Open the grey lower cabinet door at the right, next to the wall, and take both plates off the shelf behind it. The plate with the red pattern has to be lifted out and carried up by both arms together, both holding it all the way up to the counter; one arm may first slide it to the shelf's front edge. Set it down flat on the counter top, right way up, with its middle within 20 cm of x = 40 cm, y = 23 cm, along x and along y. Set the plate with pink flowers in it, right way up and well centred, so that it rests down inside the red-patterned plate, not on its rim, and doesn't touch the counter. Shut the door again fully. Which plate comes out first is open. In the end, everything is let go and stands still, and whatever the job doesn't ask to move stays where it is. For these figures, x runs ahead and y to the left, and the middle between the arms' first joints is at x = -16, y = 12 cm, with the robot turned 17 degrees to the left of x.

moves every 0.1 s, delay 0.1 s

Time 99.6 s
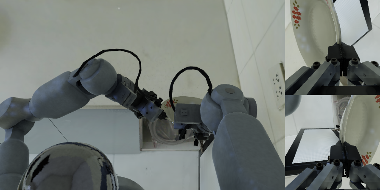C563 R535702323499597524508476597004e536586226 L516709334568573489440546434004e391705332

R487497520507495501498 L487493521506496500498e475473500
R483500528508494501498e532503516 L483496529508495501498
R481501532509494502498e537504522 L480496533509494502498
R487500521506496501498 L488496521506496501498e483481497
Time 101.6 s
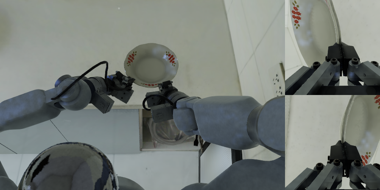C563 R511721371478568570481426565003e559593281 L489722378557563552456577454004e361697318

R494514507504498501498 L496511507503498500498
R495516505 L496513504
R496511504501499501498 L497509504502499500498
R497508504 L498506505e500512494
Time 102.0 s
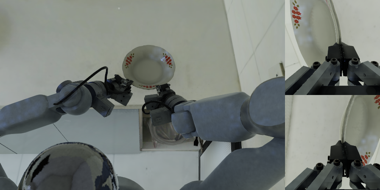C563 R510727373476565572481424562003e559598290 L487727379556562555457578455004e360701316

R497508503502499500498 L499505503e501513494
R498506503 L499504503
R498505502 L500503503
R499501502 L500499503
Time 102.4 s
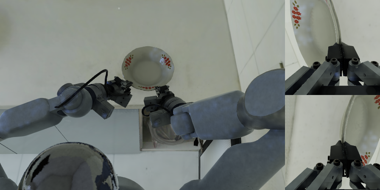C563 R509730374476564573480423561003e559600295 L487731380555562556457579456004e361704314

R499501502 L500499503
R499503502 L500501503e502510496
R499504502 L500502503e502511495
R499503502 L500501502
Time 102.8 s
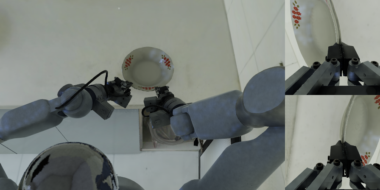C563 R509731374476564573480423561003e559601297 L487732380555561556457579456004e361706313

R499502501 L500500502
R499502500
hold
hold
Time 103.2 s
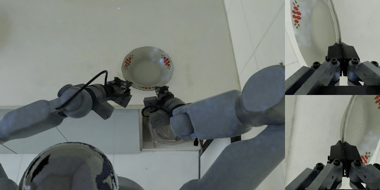C563 R509732375476563573480423560003e560602298 L486732380555561557457579456004e361707313

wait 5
R500500498499500500540 L499498498501500499528
R501498496499500500540 L498497497501500499528
R502492493499500500540 L491496494499499500521
R503486491499501500534 L485495493499499501505
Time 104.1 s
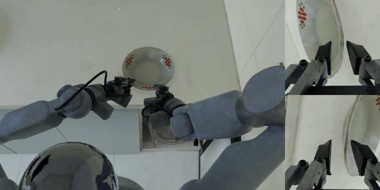C563 R509732373476565572480424562037e559600295 L487730380557559557459581458027e360707312

R506477488494502499522 L477488491498499499500
R507470484489504498511 L472483488498498498500e481499477
R506468491491504497500 L468482489498497497500e480500473
R502474494493503498500 L470485486497498497500
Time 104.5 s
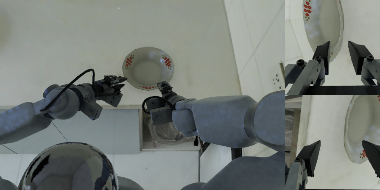C563 R512725366481575563481434572065e558593281 L478723376558558557462581456030e354706305

R503478496493503498500 L468484489498497497500
R501484499496502498500 L479490492499498498500
R501487499496502498500 L478493492498498498500
R503492493492504498500 L471491489497497496500
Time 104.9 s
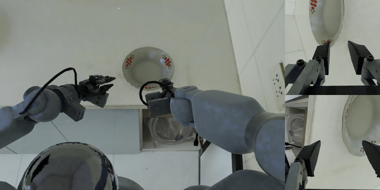C563 R514719362486582555483443580065e554588270 L469716373560556557468582453030e345703295

R503490494492504498500 L465487490497496496500
R502491498496503498500 L477494491498498498500e488493474
R502498495496504498500e503501499 L476496492498497498500e487491470
R504506487493505497500e504502504 L470497488496496496500
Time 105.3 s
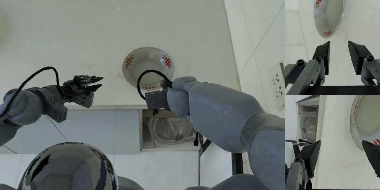C563 R515717358491588546486453587065e551586267 L459710369562554558475583450030e338697283

R503509485492505497500 L463493489497495496500
R501505492496503498500 L475498491498497498500
R503513491497504498500 L478501492498496498500
R506524485496506497500e501505520 L476503489497496497500
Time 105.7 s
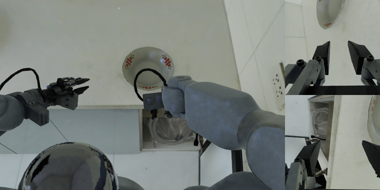C563 R517721352497593538491462592065e551587270 L448707366562551559483583447030e331685267

R506530480494506496500e500506525 L471503489497496498500
R501517488496503499500 L482504492498497499500
R502518494499503499500 L487506495
R505527494500505498500 L490507493497499499500
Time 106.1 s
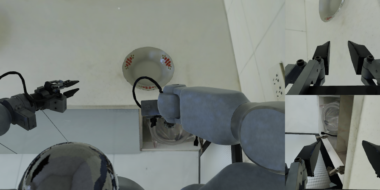C563 R519730346503595532497468595065e550588277 L440705363562549561489583445030e329668254

R507535487498505497500 L487506495497497499500
R504520492499502498500 L490506497498498501500
R504520496501502498500 L495506497
R507528500503504498500 L497506498
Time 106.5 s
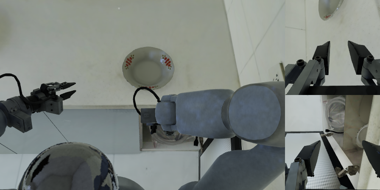C563 R521741343508595530502469595065e549592288 L438706362562548562491582444030e330661250

R509536494501504498500 L497505499
R506522496 L497505499
R507521500502502499500e494514524 L497505499e501493499
R509528506505503499500e494523533 L497504500e501493499
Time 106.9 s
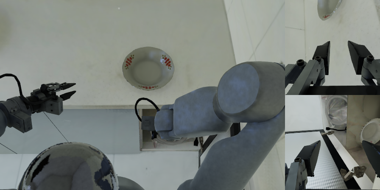C563 R524752342511594532506467594065e547598300 L437706361562549561491582443030e330661250

R512535502504503498500 L498502500
R507521502502502499500
R507520505504501499500
R510526512508501500500
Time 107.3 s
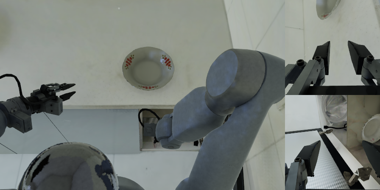C563 R528762343514592537508462592065e546608312 L437707361561550561490582443030e330660249

R514534508507502499500e509543533
R509521506504502499500
R509520508504501500500
R512524516509500500500
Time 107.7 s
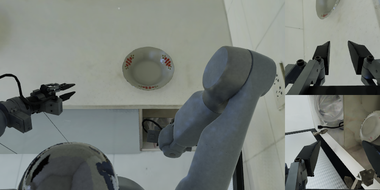C563 R532773346516588544509454588065e548621323 L437707361561550561490582443030e330659249

R517530515509501500500
R511519508505501500500e512529511
R512517512506500500500e514529508
R513522518510499501500
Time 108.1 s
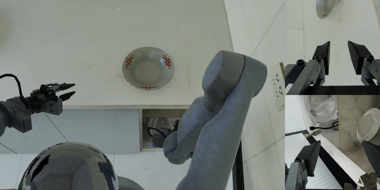C563 R536782350516583553509446583065e551635329 L437707361561550561490582443030e330659249

R519528518510500500500
R514518511506500500500
R513516514507499500500
R516520520510498500500
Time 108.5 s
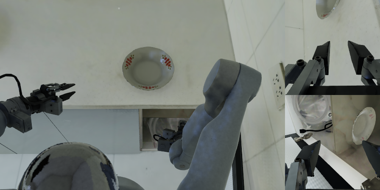C563 R541791355514577562508437577065e555649332 L437707361561550561490582443030e330659249

R522526520511498500500
R515515514507499500500
R516514514507499500500
R516517522511497501500
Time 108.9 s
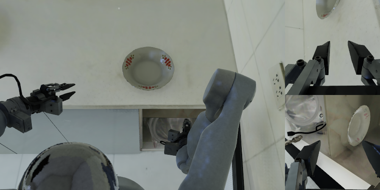C563 R547799361511569571506428569065e557662333 L437707361561550561490582443030e330659249

R523522520511498500500
R516514515507499500500
R513510514506499500500
R511509515507498500500
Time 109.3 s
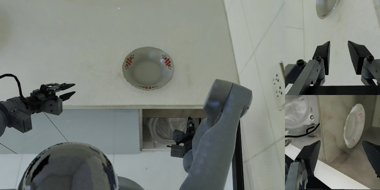C563 R552806367508561579505421561065e559674333 L437707361561550561490582443030e330659249

R512509512506499500500e510520493
R510507511505499500500e511516493
R508504510505499500500
R506502509504499500500
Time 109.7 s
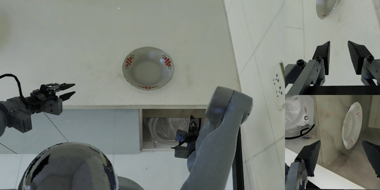C563 R556810371506556583503417556065e562681331 L437707361561550561490582443030e330659249

R505502507503500500500
R505501507503500500500
R504501506503500501500
R505501507503500500500
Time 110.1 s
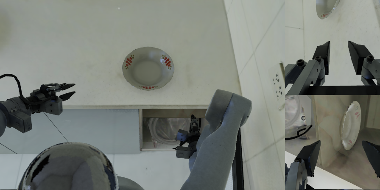C563 R557811372505553584503415553065e562684330 L437707361561550561490582443030e330659249

R504501506503500500500
R503500506503500500500e509506494
R502499505e509503495
R503498503
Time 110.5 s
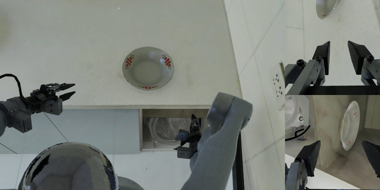C563 R558813373505551586503414551065e563686329 L437707361561550561490582443030e330659249

R501498503
R502498502
R501498502
R501498502
R500499502
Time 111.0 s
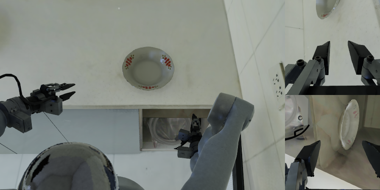C563 R559812374505551586503414551065e564686328 L437707361561550561490582443030e330659249

hold
hold
hold
hold
R502503506499500500465
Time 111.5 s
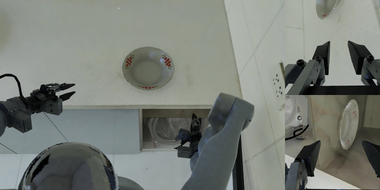C563 R559812374505551586503414550065e564686328 L437707361561550561490582443030e330659249

R503506513498501500465
R505510524497502501475
R504513532496502501493
R504510529497502500500
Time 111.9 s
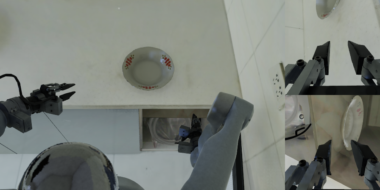C563 R561816380507555584505416554031e564686329 L437707361561550561490582443030e330659249

R503510530498502500500
R504514531496503501500
R504513531496502501500
R503512529498502500500e486507505
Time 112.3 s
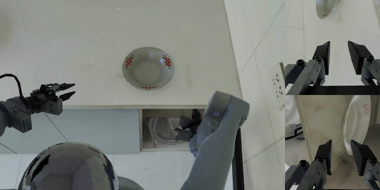C563 R564821392510559580507419559030e561687330 L437707361561550561490582443030e330659249

R503512524498502500500e485509504
R501511518
R503509515
R501510511
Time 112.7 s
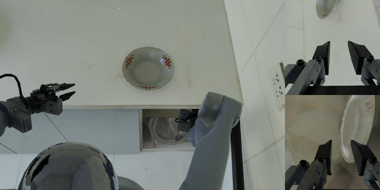C563 R566826401511561578509421560030e557690331 L437707361561550561490582443030e330659249

R498508510
R499506508
R499506506
R498506506
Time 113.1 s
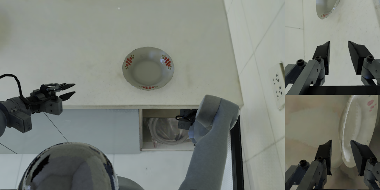C563 R566828404511561579508421560030e556693330 L437707361561550561490582443030e330659249

R497506506e492505501
R497504504e493503502
R498505502
R500506502
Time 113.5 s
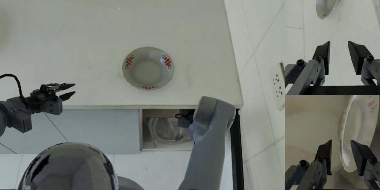C563 R566829407511561579509420560030e554695330 L437707361561550561490582443030e330659249

R499504501
R498502501
R497502500
R497502499
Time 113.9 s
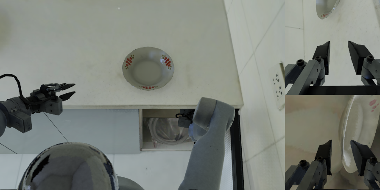C563 R567830407511561579508421560030e554696330 L437707361561550561490582443030e330659249

R497502498
R497502498
R498502498
R499502499
hold
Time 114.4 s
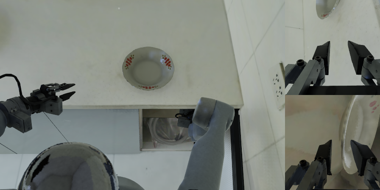C563 R566831407511561578509421560030e553696330 L437707361561550561490582443030e330659249

hold
hold
hold
R500499500499500500470
R500500500499500500470
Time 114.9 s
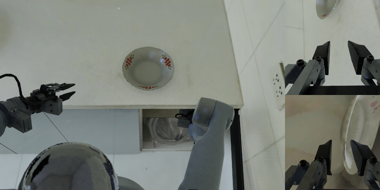C563 R566831407511561578509421561025e553696330 L437707361561550561490582443030e330659249

R500499501500500500482
hold
hold
hold
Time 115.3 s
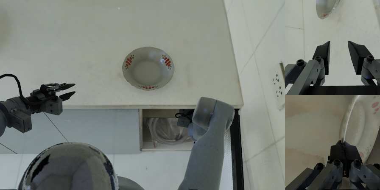C563 R566831407511562578509421561003e553695330 L437707361561550561490582443030e330659249

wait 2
R500500496
R498499494499499500498
R494496484498497500498
R492493477497495500498
R490490471497495500499
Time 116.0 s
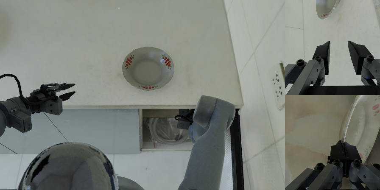C563 R564830403509563577507422563003e554693331 L437707361561550561490582443030e330659249

R489487470498494500499
R488485470498493500499
R494488482499496500499
R493487483500496500499
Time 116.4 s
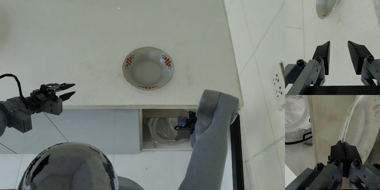C563 R559827390502567574501426567003e555686333 L437707361561550561490582443030e330659249

R489483479500494500499
R489483472498494500499
R494487482499496500499
R494486483500496500499
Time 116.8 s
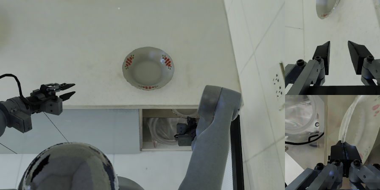C563 R555823380496569572496427569003e555681334 L437707361561550561490582443030e330659249

R491481479501494500499
R489480473500493500499
R494486482500496500499
R490480476500494500499
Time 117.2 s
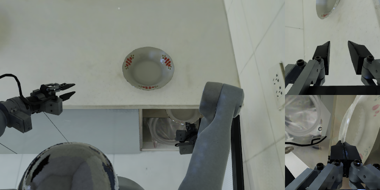C563 R551817370490570571490428569003e555676334 L437707361561550561490582443030e330659249

R484470466501490501499
R482466457500488501499e504478499
R484465457500488500499
R485461460501488501499
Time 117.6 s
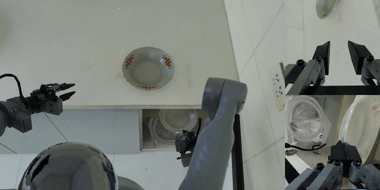C563 R544807355479570569480428567003e556669334 L437707361561550561490582443030e330659249

R484461460502488501499
R483460462502487501499e512475494
R482459463501486501499e516470491
R484456467502486502499
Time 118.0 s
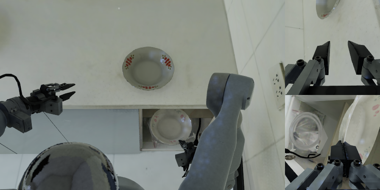C563 R536791338465568564467427560003e557660333 L437707361561550561490582443030e330659249

R482454468502485502499
R482453470502484502499e502460491
R480452473502484502499e505453486
R482449481502485502499
